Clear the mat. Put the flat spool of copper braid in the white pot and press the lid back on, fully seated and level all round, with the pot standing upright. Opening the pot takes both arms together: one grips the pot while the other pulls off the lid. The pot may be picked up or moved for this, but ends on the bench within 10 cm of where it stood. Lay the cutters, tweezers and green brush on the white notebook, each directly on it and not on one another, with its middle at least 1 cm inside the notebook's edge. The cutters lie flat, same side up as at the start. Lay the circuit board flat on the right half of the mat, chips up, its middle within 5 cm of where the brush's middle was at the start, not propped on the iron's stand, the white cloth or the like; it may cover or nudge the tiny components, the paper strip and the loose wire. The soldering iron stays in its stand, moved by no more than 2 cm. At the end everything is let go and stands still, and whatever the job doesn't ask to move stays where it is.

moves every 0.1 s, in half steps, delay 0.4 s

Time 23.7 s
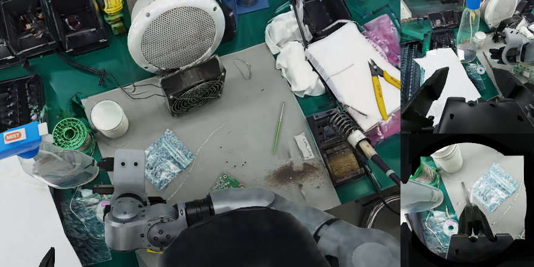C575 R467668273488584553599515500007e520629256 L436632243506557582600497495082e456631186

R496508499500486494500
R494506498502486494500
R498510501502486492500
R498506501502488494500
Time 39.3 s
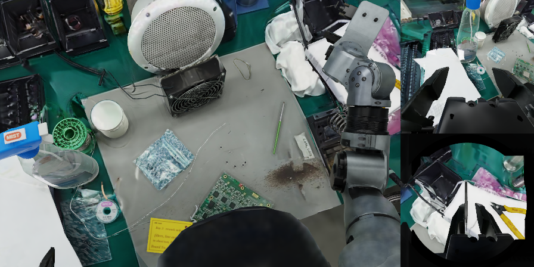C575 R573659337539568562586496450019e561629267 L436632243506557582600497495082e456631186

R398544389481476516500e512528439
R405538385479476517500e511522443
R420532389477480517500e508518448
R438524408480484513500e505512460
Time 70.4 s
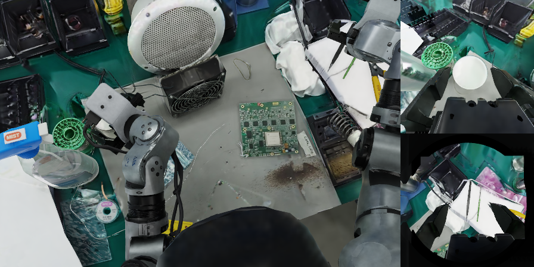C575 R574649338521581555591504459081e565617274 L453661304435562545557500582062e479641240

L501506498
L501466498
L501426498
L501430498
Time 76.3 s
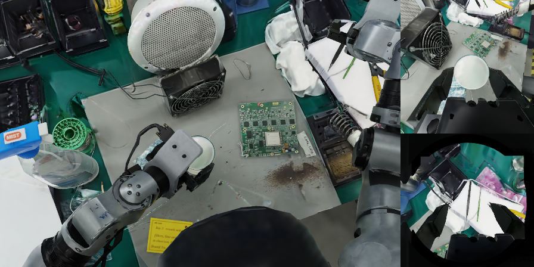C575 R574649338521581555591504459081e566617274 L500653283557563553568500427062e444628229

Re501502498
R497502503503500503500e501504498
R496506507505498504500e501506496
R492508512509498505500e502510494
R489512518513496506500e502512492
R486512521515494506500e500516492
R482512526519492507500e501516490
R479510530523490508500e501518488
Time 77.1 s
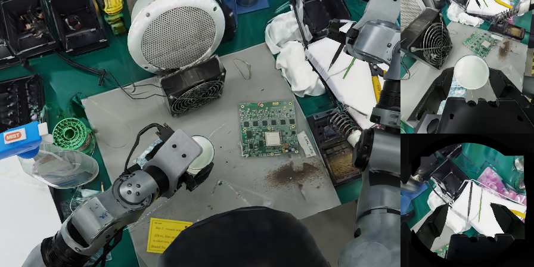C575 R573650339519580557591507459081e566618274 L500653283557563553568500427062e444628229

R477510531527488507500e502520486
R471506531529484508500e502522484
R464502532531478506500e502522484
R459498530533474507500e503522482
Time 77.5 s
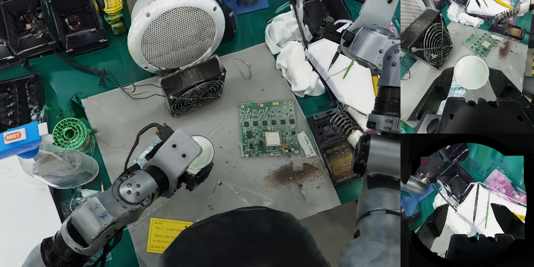C575 R570652343513574566592516465081e566620272 L500653283557563553568500427062e444628229

R450496524536468506500e501524480
R443490518538462504500e502524478
R435488509539456502500e502524476
R426488498539452502500e502524476
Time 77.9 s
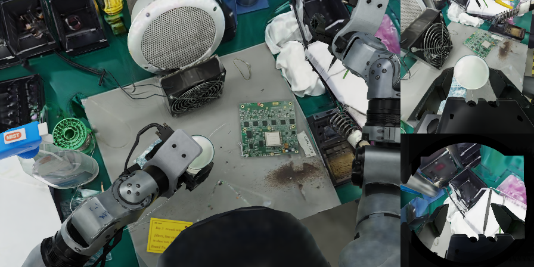C575 R564654348501562578594525479081e567624269 L500653283557563553568500427062e444628229

R417488484537448502500e503524474
R409488469537442502500e503522472
R405490453535438501500e503522472
R401494436534434499500e504520470
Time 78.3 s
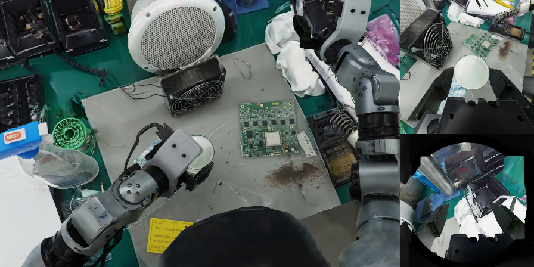C575 R554653350478544587595530509081e567628265 L500653283557563553568500427062e444628229

R402498419530430498500e502520469
R406502404528430497500e502518469
R411508393525428499500e502518469
R420512383521430498500e502516469
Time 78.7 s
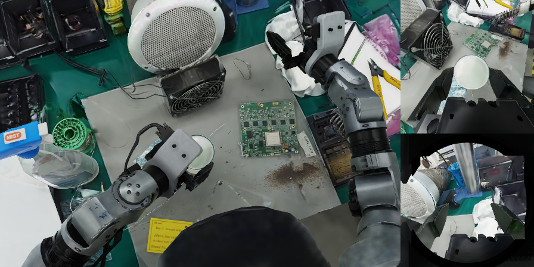C575 R538653343447527580584525547081e568632260 L500653283557563553568500427062e444628229

R428514377519430499500e502514471
R440518372517432498500e502514471
R451518375515436498500e501512473
R463520378513442497500e501510473
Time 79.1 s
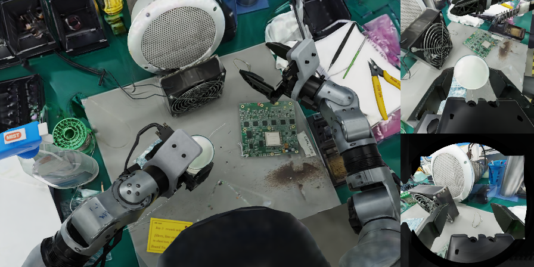C575 R522654325418518554556515581081e568635255 L500653283557563553568500427062e444628229

R473520387511446497500e502510476
R482518398509452498500e502508478
R489516412506460500500e499506481
R493514426504468499500e501506482
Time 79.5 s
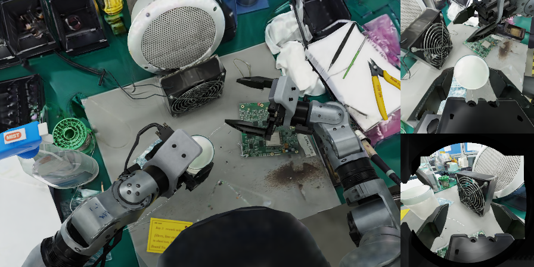C575 R513658304403517520521507598081e569637251 L500653283557563553568500427062e444628229

R497510443504476501500e500504485
R498506462502484501500e501504490
R499504481499494502500e500502494
R501504490
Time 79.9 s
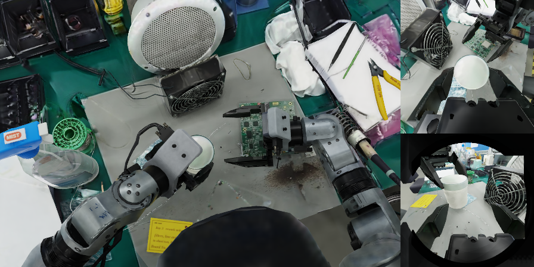C575 R511660288402518495495502600081e569638248 L500653283557563553568500427062e444628229

R502502494
R501502496
R501502496
R501502496
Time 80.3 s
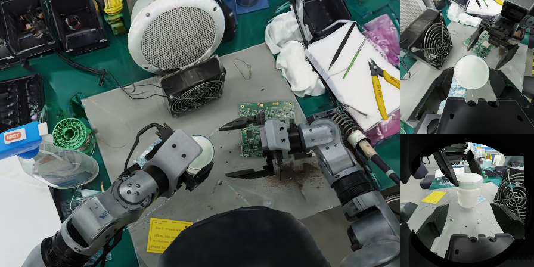C575 R510661284402518488488500599081e569638247 L500653283557563553568500427062e444628229

hold
hold
hold
hold
R490502499
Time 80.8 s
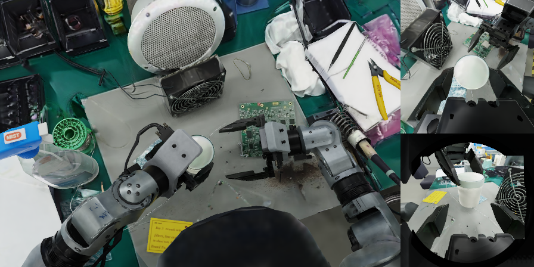C575 R510661284402518488488500599081e569638247 L500653283557563553568500427062e444628229

R478504498
R468506497
R464510494
R464508494
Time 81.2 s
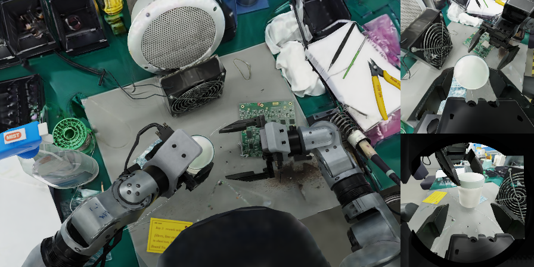C575 R510661283402517488488501599081e568638247 L500653283557563553568500427062e444628229

R468508495e493500511
R468508495e492500512
R468508495
R464508494
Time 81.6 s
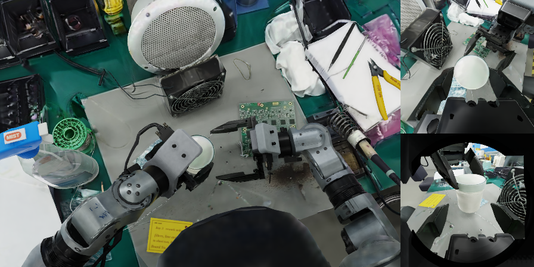C575 R505662283402516489489501599081e566639247 L500653283557563553568500427062e444628229

R464510494
R464512494
R470512496
R481510495
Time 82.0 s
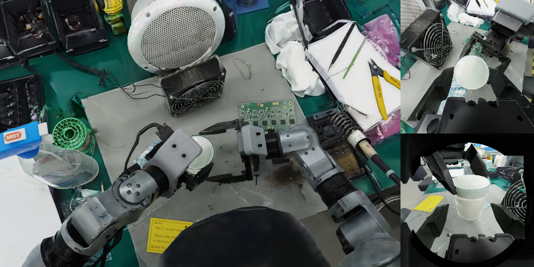C575 R499662283402516489489501599081e564640248 L500653283557563553568500427062e444628229

R490508497
R497504497501498496460
R497504497501498496460
R497502497501498496460
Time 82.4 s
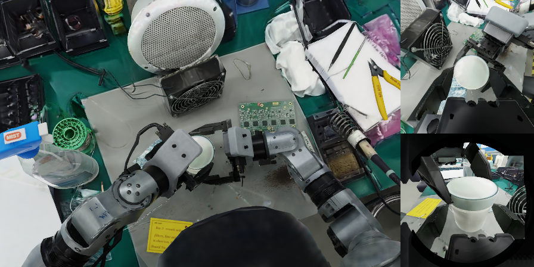C575 R494664282402516489489501599081e562640249 L500653283557563553568500427062e444628229

R496502499502498499460
R496500499502498499460
R498500499502498501460
L502488501
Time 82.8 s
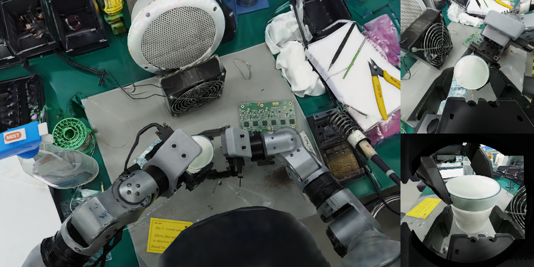C575 R494664282402517489489502599059e562640249 L499653284557563553568500427062e444628229

R498498499 L502474501
L502478499
L501472498
R504506499 L500464500
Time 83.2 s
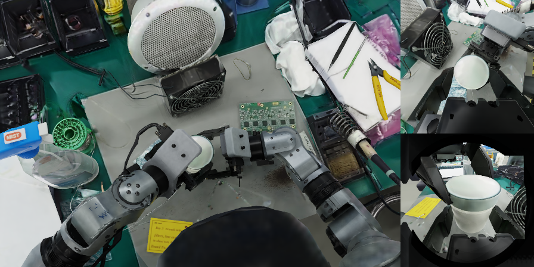C575 R494664282402517489489501599059e561640249 L499652284557563553568500427062e444628229

R506506502497502497490 L496456501505500495490
R504502501 L492462500
R499494502 L488484497
R499494502 L488484497501500498490
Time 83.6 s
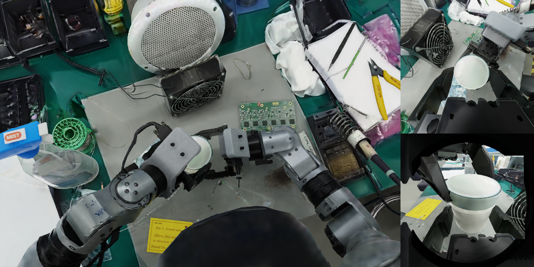C575 R493663282402517487487500599059e561640249 L499649283556564553568500427062e444626230

R499494502 L485486496503500497490
R499494502 L483484495505498495490
R499494502 L485484496505498495490
R499496502 L486484498505498495490
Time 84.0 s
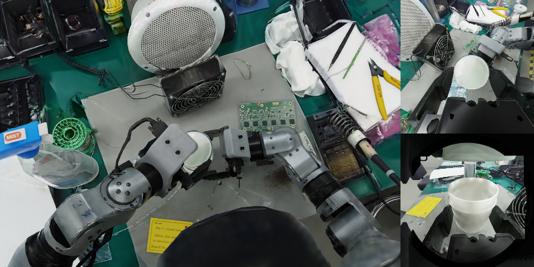C575 R494664282402518488488501599059e561640249 L498644283558561554568500427062e442624230

L486484498505498497490
L486488498505498497490
L486490498
L488490499503498497490
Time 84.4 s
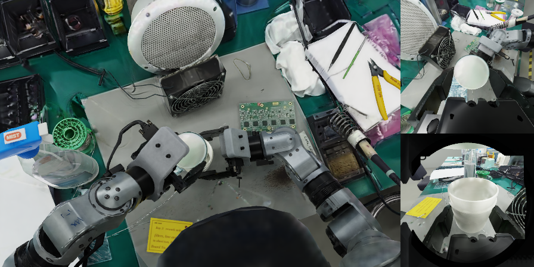C575 R494664282402517488488501599059e561640249 L496641282560558555568499427062e441623227

L487492501
L489494501503498497490
L489494501
L489494501
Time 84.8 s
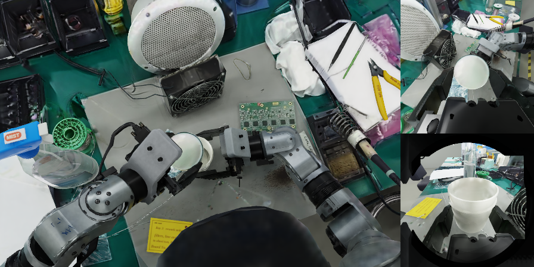C575 R494664282402517488488500599059e561640249 L494638281561556556568500427062e439622225

L487494501504498501490
L490496499
R500500500 L490498499502498499490
L489496501
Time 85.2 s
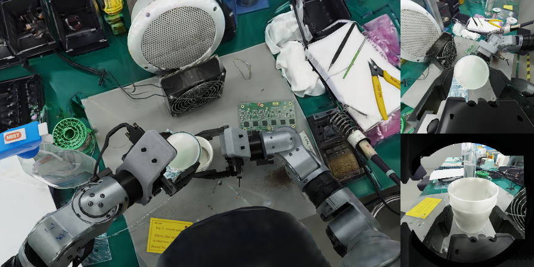C575 R494664282402517488488500599059e561640249 L493637281562554557568500427062e439621223

L487496501502498499490
L489496501
L489498501
L489496503502496499490
